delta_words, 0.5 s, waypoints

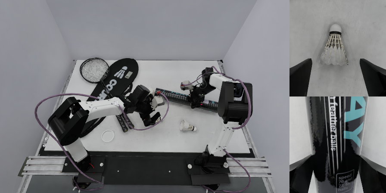R 294 825 527, -42 90 12, 26 -1 97, 68. L 31 779 410, 67 72 16, 28 -4 -96, 85. Camera 854, -1 82 57, 100 1 0

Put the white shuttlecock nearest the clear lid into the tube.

R tipaway 0 close 28 L right 6 down 40 away 4 tipaway 1 cw 1 tipright 1 open 1
